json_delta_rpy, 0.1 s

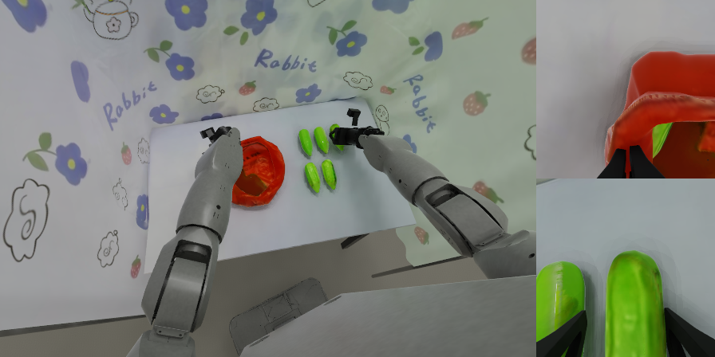R 618 -503 35, 68 5 -73, -26 -92 -31, 60. L 662 -2 112, 25 21 -94, 16 -97 -17, 2. Base. Head -26 65. Camera 180 27 954, 38 -18 -91, -43 -90 0

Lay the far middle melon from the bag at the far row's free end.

{"right": {"position": {"x": 3.4, "y": 3.0, "z": 13.4}, "rotation": {"roll": 0.7, "pitch": -0.8, "yaw": 0.5}}, "left": {"grip": 0.00}, "base": {"forward": 0.1, "left": 0.0, "turn_left": 0.0}}
